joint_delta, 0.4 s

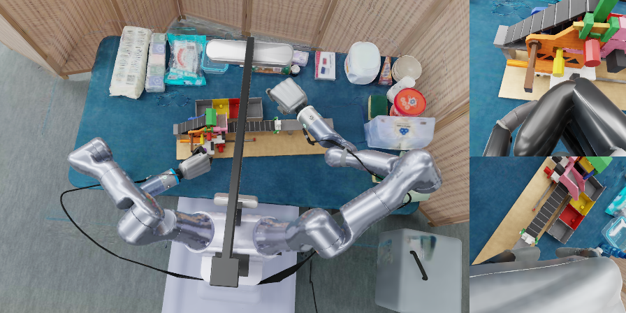R joints 53 -45 29 -121 -43 34 -46, 430 -104 291, 6 28 -96, 69 68 24, 21, tips -11 101 116, -23 126 133, -28 81 85, -45 82 78, -63 85 73. L joints -42 -80 28 -108 93 83 97, 282 155 113, 62 8 -78, 23 -97 8, 19, tips -5 94 117, 14 117 145, 16 84 79, 34 89 74, 51 87 66. Camera -70 -10 1304, 29 3 -96, 9 -100 0

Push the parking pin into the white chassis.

R500500500500500500500504t500500500i500499500 L577536503406503569464505t500500500i500500500m500500500l500500500
